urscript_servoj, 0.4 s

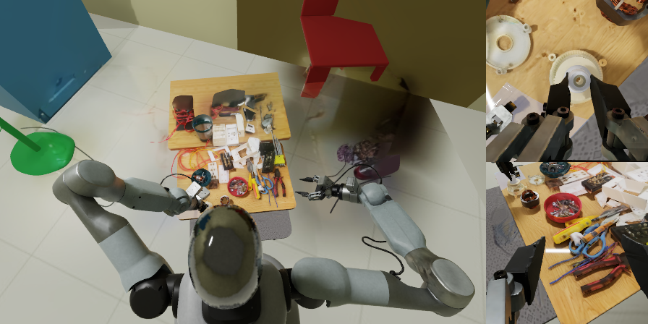R joints 6 -8 -58 101 64 9 -54, 393 -297 220, 36 81 -47, 91 -42 -1, 62. L joints 117 58 -49 -122 -116 7 -14, 378 135 54, 23 -25 -94, -71 -71 2, 17. Camera -19 -21 1247, 47 -3 -88, -4 -100 1
servoj([0.1022, -0.1332, -1.0122, 1.7672, 1.1124, 0.1613, -0.9449]) # right
rq_move(84) # right
servoj([2.0488, 1.0152, -0.8480, -2.1215, -2.0273, 0.1288, -0.2516]) # left
rq_move(207) # left

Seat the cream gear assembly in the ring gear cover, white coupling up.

rq_move(83) # right
servoj([2.0762, 1.0221, -0.8500, -2.1104, -2.0219, 0.1145, -0.2601]) # left
rq_move(247) # left
